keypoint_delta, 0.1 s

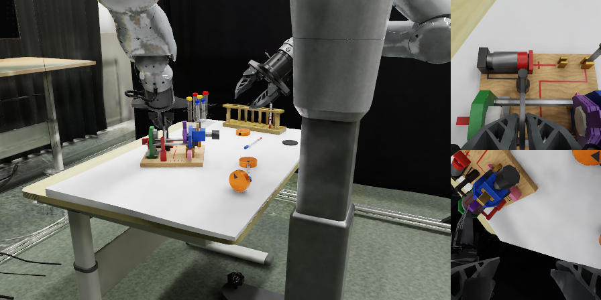R 51 197 998, -73 64 -26, 62 45 -64, 50. L -175 290 1041, -1 87 50, 100 0 3, 4. Camera 389, 0 32 95, 100 0 0

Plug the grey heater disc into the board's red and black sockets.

R500500500497498503502502497 L500500500495500500504500500
